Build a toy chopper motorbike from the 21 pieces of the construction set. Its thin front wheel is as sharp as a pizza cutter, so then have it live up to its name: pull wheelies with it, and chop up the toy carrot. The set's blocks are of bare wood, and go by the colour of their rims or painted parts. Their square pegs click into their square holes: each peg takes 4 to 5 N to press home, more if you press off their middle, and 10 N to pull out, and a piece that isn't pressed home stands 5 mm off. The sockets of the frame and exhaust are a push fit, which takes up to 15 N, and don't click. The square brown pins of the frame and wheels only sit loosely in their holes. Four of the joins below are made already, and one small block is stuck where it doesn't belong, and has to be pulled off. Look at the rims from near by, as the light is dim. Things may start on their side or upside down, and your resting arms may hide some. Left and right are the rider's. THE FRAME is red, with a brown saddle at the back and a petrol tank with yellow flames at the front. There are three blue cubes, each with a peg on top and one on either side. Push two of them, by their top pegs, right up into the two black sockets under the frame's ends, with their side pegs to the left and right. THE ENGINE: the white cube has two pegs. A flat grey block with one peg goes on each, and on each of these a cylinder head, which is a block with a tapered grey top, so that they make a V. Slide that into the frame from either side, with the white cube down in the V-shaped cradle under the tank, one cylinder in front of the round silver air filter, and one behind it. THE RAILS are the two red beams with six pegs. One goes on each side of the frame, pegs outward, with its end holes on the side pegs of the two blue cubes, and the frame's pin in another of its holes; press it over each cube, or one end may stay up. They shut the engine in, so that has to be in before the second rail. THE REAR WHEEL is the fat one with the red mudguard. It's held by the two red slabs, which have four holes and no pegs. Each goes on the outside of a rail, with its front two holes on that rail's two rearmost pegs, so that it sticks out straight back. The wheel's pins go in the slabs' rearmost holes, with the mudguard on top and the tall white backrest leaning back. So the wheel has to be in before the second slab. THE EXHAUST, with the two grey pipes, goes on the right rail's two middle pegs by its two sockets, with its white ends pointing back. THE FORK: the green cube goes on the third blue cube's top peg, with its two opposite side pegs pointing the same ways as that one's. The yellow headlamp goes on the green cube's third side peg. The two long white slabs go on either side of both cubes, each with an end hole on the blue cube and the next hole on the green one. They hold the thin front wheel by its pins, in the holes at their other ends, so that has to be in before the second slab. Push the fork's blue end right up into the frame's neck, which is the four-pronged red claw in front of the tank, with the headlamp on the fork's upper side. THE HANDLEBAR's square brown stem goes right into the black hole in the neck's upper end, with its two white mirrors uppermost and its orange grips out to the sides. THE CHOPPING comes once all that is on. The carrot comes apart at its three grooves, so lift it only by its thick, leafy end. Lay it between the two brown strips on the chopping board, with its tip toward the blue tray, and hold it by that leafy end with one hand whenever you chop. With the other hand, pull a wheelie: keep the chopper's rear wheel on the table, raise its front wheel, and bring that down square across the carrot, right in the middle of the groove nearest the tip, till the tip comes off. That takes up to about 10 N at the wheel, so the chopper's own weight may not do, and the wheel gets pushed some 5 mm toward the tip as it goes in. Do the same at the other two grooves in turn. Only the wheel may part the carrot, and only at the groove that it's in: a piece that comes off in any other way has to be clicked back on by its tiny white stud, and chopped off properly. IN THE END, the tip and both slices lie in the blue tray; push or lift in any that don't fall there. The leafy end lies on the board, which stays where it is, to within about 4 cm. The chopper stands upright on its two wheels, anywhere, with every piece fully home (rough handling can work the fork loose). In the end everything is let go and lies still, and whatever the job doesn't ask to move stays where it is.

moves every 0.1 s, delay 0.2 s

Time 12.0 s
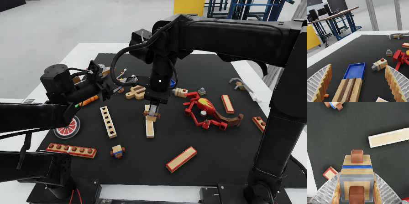C541 R500588346477597504514499599030 L474578373581496559556535425058

R513411486505487528490 L550482446535546507500
R514412486508485531490 L549487442531541505500
R514420487513483534490 L537492450523529503500
R512424488519481536490 L526496463516519502500
